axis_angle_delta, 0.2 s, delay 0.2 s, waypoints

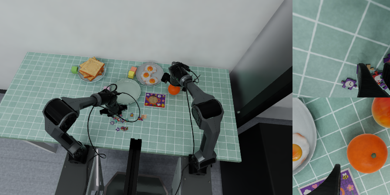R 404 -168 101, 23 -10 -97, -40 -92 0, 99. L 218 156 27, -1 0 -100, 31 -95 0, 24. Camera -153 -37 979, 46 3 -89, 9 -100 2

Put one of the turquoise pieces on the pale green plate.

right position: 0.0 0.0 0.0; gripper: 10.0
left position: -0.2 0.4 -0.9; rotation: 0.00 0.18 -0.98 0.7; gripper: 2.5
